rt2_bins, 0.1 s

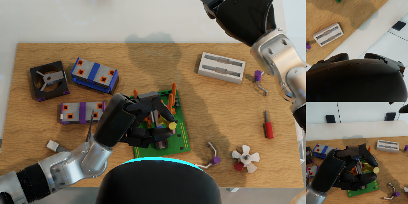R 424 -87 250, 38 26 -89, 46 78 43, 27, tips -30 66 135, -29 100 127, -56 40 57. L 226 -4 215, 0 -99 -17, 75 -11 65, 12, tips -1 74 129, 3 92 132, 43 42 57. Camera 0 0 859, 38 4 -92, 9 -100 -1

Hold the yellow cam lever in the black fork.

0 128 128 128 128 128 128 165 128 128 128 128 128 128 128 128 128 128 128 128 128 128 128 255 128 128 128 128 128 128 128 128 128
